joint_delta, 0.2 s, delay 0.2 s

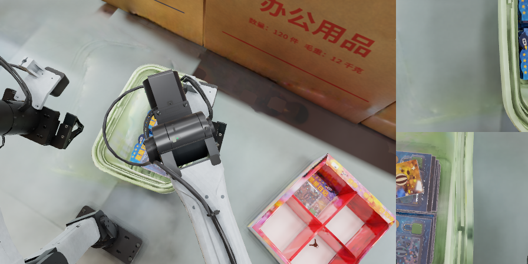R joints 49 110 118 -77 15 33, 314 94 257, 42 10 -90, 23 -97 0, 83. L joints 49 73 89 -88 13 41, 184 354 286, 37 8 -92, 11 -99 -4, 98. Camera 147 -5 783, 30 16 -94, 48 -87 0

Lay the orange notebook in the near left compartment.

R539615632478510521499 L541507495491518535500
